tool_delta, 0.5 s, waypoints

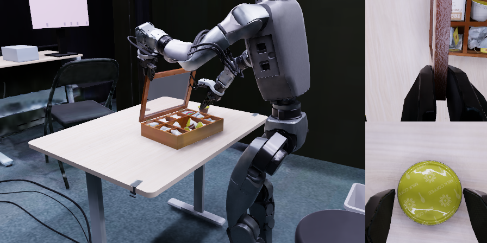R 101 433 1443, -50 82 27, 52 3 86, 58. L -115 243 1163, 2 91 41, 70 28 -66, 10. Camera 470, 0 33 94, 100 0 0

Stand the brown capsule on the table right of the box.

R498501500500500500515 L500500500500500500490
